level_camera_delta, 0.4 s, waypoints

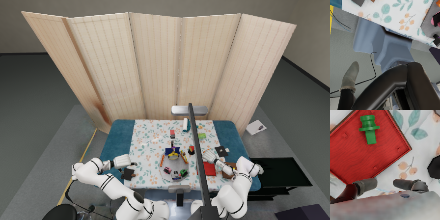R 350 1161 513, -3 98 17, -74 -13 66, 28, tips 1 95 116, -11 122 143, -15 84 77, -31 79 71, -50 84 67. L -266 971 365, 36 86 -36, 88 -18 45, 89, tips 33 75 140, 45 151 142, 39 79 81, 55 75 68, 71 79 61. Camera 1216, -1 72 70, 100 1 0

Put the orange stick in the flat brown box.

R535510599507522481506t500500499 L500500500500500500505t500501500i500499500
